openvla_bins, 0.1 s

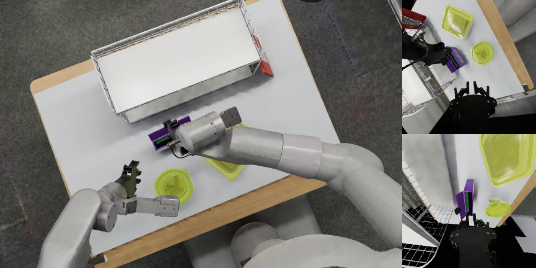R -69 13 1235, -28 6 96, 42 91 6, 13. L -161 107 1181, 21 -20 96, -11 97 22, 13. Camera 1378, 0 -8 -100

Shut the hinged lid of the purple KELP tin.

129 123 120 130 127 130 19 128 126 133 126 138 124 187
